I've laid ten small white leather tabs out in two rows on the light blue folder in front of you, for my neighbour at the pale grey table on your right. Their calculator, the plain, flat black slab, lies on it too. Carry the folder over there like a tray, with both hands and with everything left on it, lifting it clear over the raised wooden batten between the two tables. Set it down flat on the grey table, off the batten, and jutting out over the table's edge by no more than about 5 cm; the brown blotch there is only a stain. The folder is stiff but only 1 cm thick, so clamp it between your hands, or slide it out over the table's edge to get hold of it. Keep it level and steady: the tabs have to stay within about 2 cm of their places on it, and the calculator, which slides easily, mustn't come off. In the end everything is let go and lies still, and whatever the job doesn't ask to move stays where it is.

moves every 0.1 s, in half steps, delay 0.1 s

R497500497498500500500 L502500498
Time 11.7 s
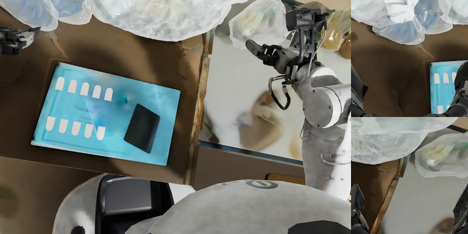C569 R601655339481557580597500523121e629651219 L459652328517559579598499479120e468645208

R494502493497500503500 L502502498496500499500
R473510471483502508489 L509512486485504495489
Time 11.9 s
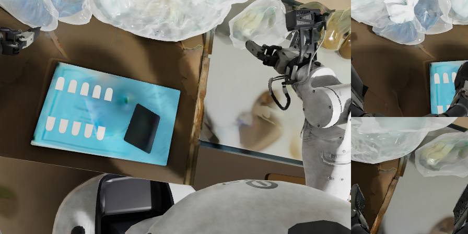C569 R601655339481558579597500523121e629651219 L459652328517560579598499480120e467645208

R457518452470502513489 L516518480478508493489
R437526436463502518478 L521532473469508490478
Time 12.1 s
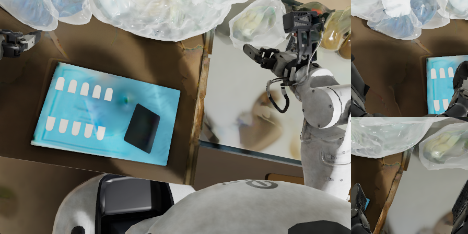C569 R599657337481562576598503522117e628651219 L460653326519563576598496478117e467645209

R429536425458504523484 L524546468463510488484e439474509
R423546420454504524476e491502506 L526554468463512488476e428468506
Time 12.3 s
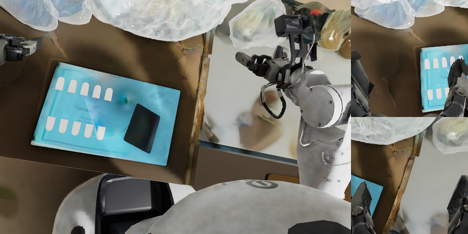C569 R592661328476573564597515519101e624652220 L463658323526571565596487476100e463643211

R426550422454502522484e551490520 L519562463461512490484
R434558424457500518476 L523566464463510488476
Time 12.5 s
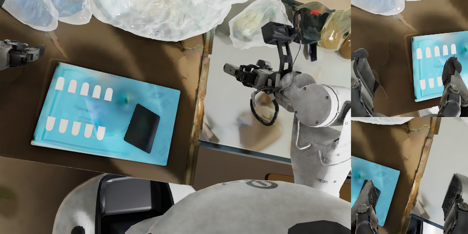C569 R583666320470580552595528513087e624652221 L465663319532578554594480474086e456641212

R441566427458502515483 L522566469465508489484e459476517
R442570429459502517476e528492508 L522570469467508489476e452472516
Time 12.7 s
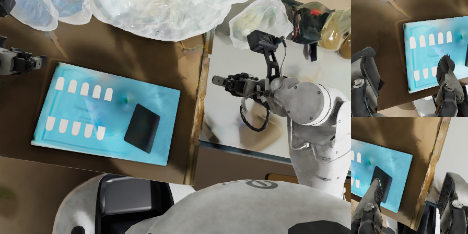C569 R577672312464585539593536507072e631651223 L468670315537583542592472474071e454639214

R444570430459500517484e513496501 L516574468467510491484
R449574435460502515487 L518578469467510491487
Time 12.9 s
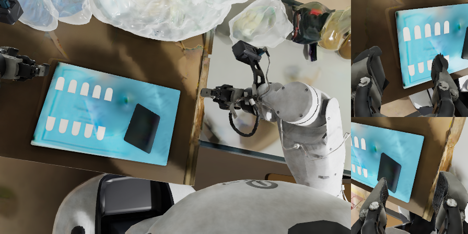C569 R570679304458587527590543501058e632650223 L470677312542586531590465475057e450637215

R448574438462504514494 L519576473469508490495e481484533
R448578438465504516500e489504488 L521578475473508489500e478482531
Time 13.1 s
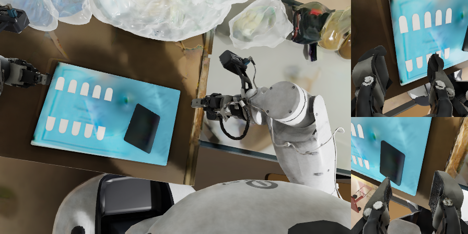C569 R565686298454588515588547494051e631650222 L472685309546587520588459476050e449636218

R453580443468502515500e496500493 L511584473474508493500
R472574457475500507500 L510574481478504494500
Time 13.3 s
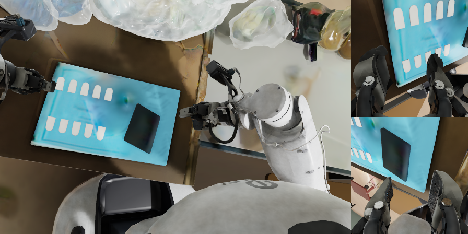C569 R560693292448585506584552487049e630651221 L474693306549587510586454477049e447634221

R477560468481502506500 L512560487485502495500
R486536483491502504500 L505536495493502497500e481482518
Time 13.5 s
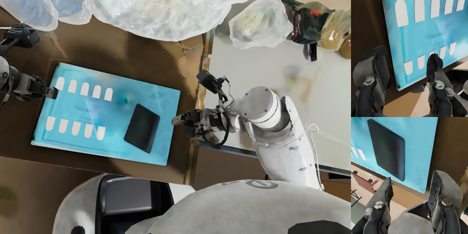C569 R557700289446584499583553482049e629651220 L475700304551586504585451480049e448635224

R494518491e518496508 L502518500e468474511
R498506498e523494513 L491506498
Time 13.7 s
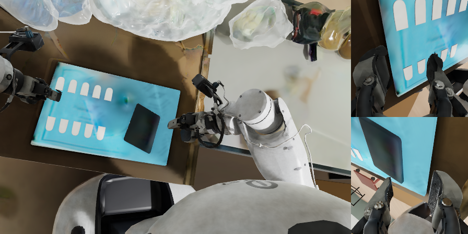C569 R555703287445583497582553480049e628651220 L476703304552585502584449480049e447633226

R506506501 L498502498
R502502500
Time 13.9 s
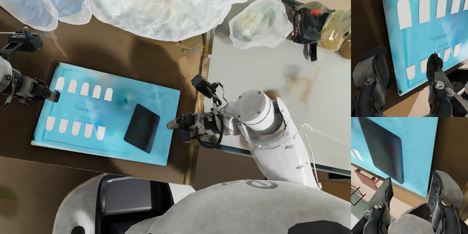C569 R555704287445584497582553480049e630651221 L476703304552586502584450480049e445632226

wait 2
R502508500 L500508498
R502514498 L500514498
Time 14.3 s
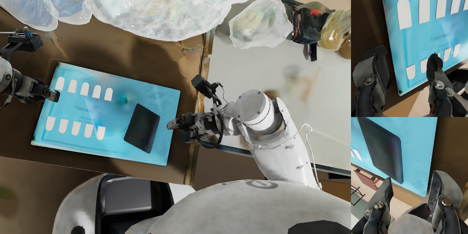C569 R556704287445584497582553480049e630651221 L476703304552586502584450480049e445632226

R501518496 L501518494
R499518494e511496506 L503520495e481482506
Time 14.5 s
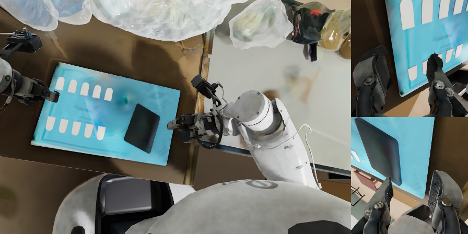C569 R556705287446584497583553481049e630651221 L475705304551586502584450480049e445632226

R497518497e512496510 L503522495e477480509
R504520499 L492522493
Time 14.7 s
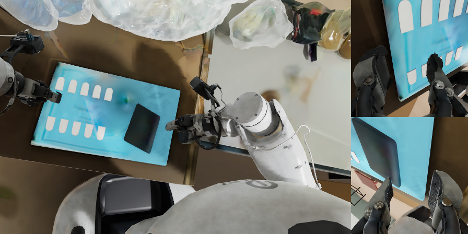C569 R555707286445583497582553480049e631651221 L476707304552585502584449480049e444631227

R502518500 L500518498
R500516500 L500516500
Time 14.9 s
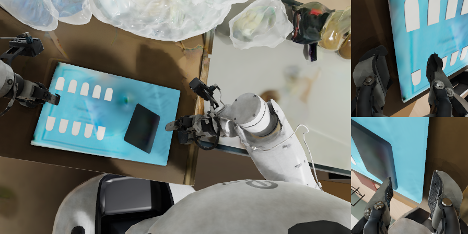C569 R556709286445584497582553480049e632650221 L475709303551586502584450480049e443630227

R498514498 L502512502e494492510
R496512499 L502512500e490488510
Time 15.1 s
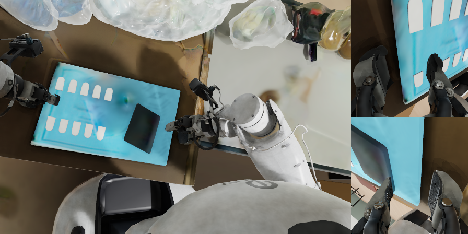C569 R556710287446584497583553481049e631650221 L476710304552586502584450480048e443629228

R496506499e506498507 L499512494
R499504496e508498507 L499510494
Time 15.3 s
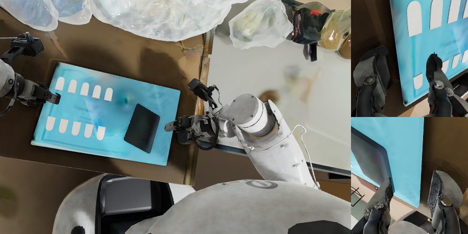C569 R556711287445584497582553481049e631650221 L476710304552585502584449480047e442628229

R503504497 L498510492
R503504497 L498510492
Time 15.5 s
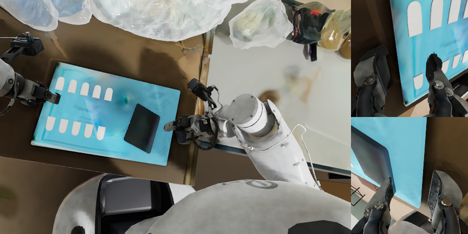C569 R555711287445583497582554481048e632650222 L476710304552585502584450479047e442628229

R503504497 L500510492
R503504497 L500510492
R503504497 L498510492
R502504498 L498510492
R498500498 L504504491
R494496499 L510498490
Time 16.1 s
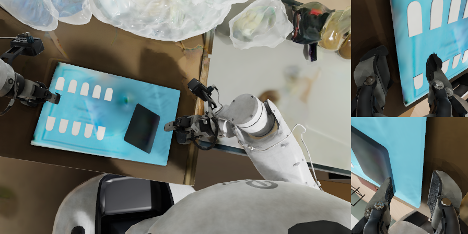C569 R555711287445583497582553480048e632650222 L476710304552585502584450480047e442628229

R488496501 L514498489
R484496501 L513500493
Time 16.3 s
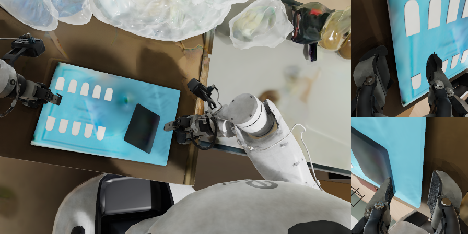C569 R555711287446584497583553480048e632650222 L476710304552586502584450480047e441628228

R482494500498498502500 L515502493e493492504
R481492498499498504500 L521502491498502498500e493492504
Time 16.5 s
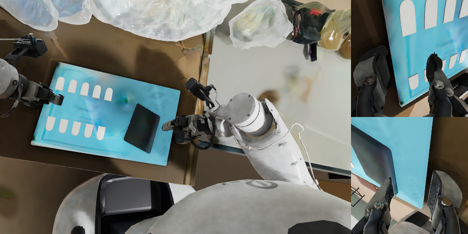C569 R554711287446584497583553480048e631651223 L478709303552586502584450480047e441628228

R479488496 L523500491499504496500
R474488495501496506500 L531498491499504494500
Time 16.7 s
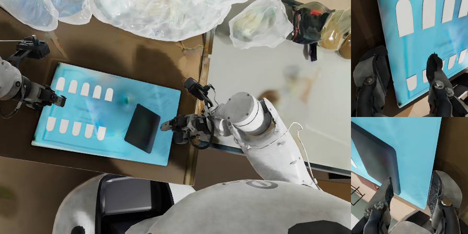C569 R553710287445584496582553481048e631651223 L479710303552586502584450480048e440627228

R468484495502496508500 L537498490498506492500
R464480494500496508500 L545498488498506492500
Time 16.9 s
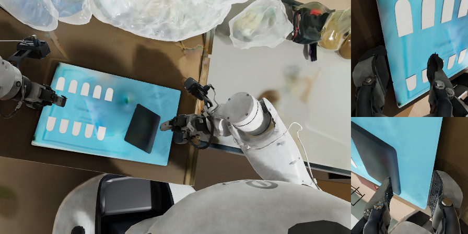C569 R552710287445584496582553481050e630651223 L479710303552586501584450480050e440627229

R466476493500496508500e498500509 L543492489500506492500
R468470495500496508500e502500510 L543486489500506490500
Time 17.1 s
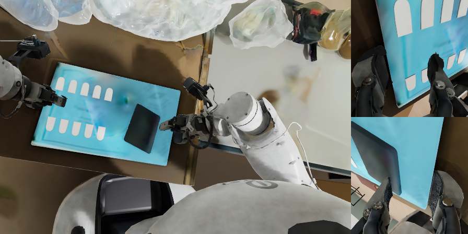C569 R552710287445584496583553481051e630651223 L479710303551586501584450480051e440627229

R472456496502496510507 L543470489500506490500e487488499
R473442498502496510500 L541458491500504490500e482482500
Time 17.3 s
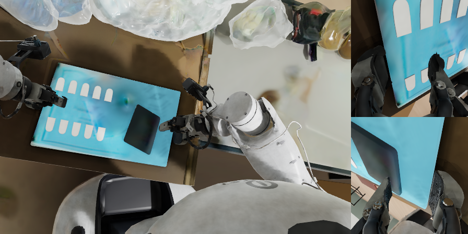C569 R552709286446584496583553480052e631650224 L479708302551586501584450480052e439626228

R473434498502496510500 L540452493500506492500
R475432499504496507500 L539450491500506492506
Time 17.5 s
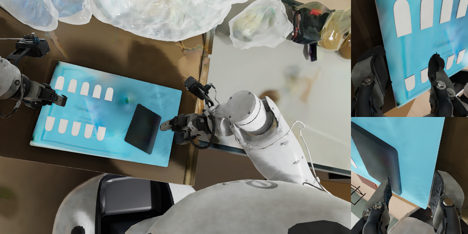C569 R552706286445584495582553480052e632650225 L479705302551586501584450481052e437624228

R475442499504496507500 L539456491500506490500
R475452497504494507500 L539466491500506490500
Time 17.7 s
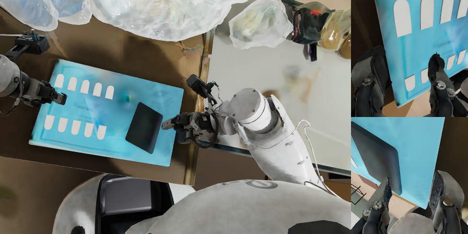C569 R552701286445584496582553480053e633650226 L479701302551586501584450481053e436622227

R477466497502494508500 L539480490500506490500
R475474497502496508500 L539486491500506490500e497496505
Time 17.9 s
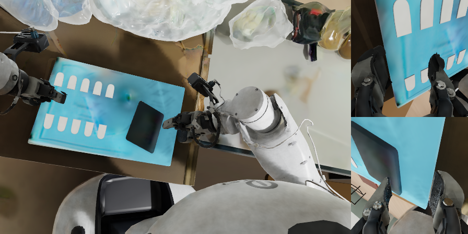C569 R552699286445584496583553480053e634650226 L479699302551586501584450481053e435622227

R477480497502496508500 L539492490498506490500e499498504
R476480495502496508500 L539494490498506492500
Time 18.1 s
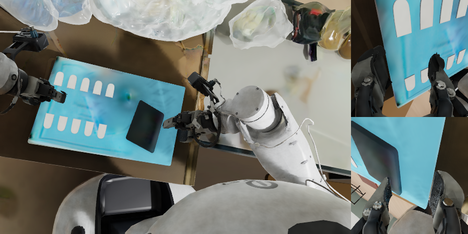C569 R552699286445584496583553480053e634650227 L479698302552586501584450480053e434621227

R476480495502496508500 L539494490498506492500
R476480495502496508500 L539494490500506490500
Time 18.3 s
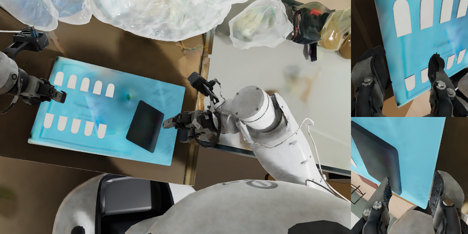C569 R552699286445584496583553480053e634650227 L479698302551586501584450481053e434620228

R476480495502496508500 L539494490500506490500
R476480495502496508500 L539494490500506490500
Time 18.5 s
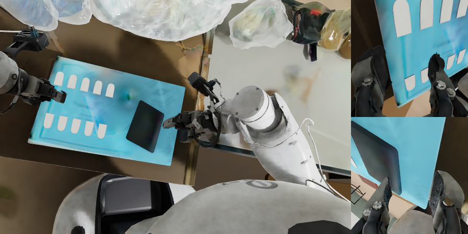C569 R552699286445584496583553480053e634650227 L479698302551586501584450480053e434620228

R474480495502496508500 L539494490500504490500
R477480497502496508500 L541494489500504490500
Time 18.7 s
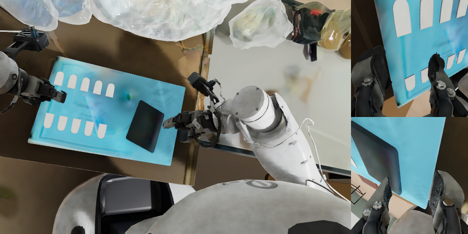C569 R552699286445584496583553480053e634650227 L479698302551586501584450480053e434620228

R479480496502496508500 L545492488498506490500
R491478496502496508500 L559490489498506490500
